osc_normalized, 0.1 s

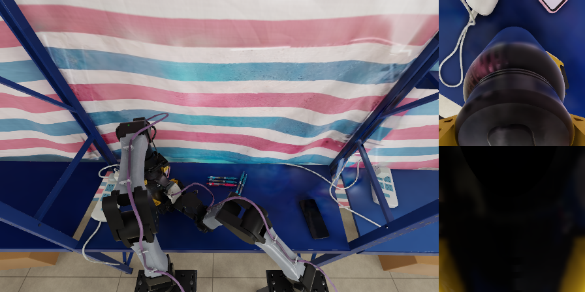R 322 290 64, 53 84 -8, 85 -53 0, 90. L 324 297 195, -2 -1 -100, 68 -73 0, 68. Camera -71 71 876, 62 -2 -78, 0 -100 3

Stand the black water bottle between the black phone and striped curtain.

[-0.002, -0.001, 0.000, 0.000, 0.000, 0.000, -0.52, 0.002, 0.004, -0.003, -0.001, 0.002, -0.004, -1.00]
